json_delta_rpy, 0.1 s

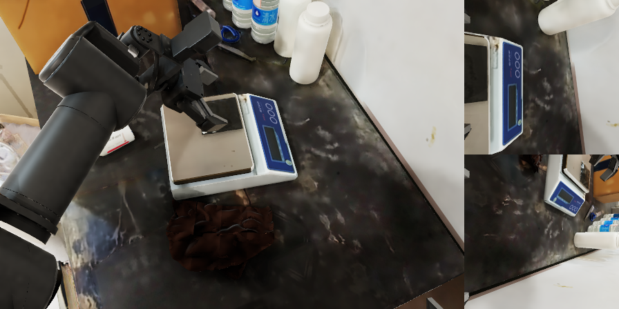R 260 -330 134, 79 21 -57, 26 -97 1, 107. L 616 -19 119, 6 -66 -74, -100 -9 0, 97. Camera 154 0 742, 49 -4 -87, -9 -100 0

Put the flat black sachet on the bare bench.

{"left": {"position": {"x": -0.2, "y": -0.8, "z": -4.4}}}
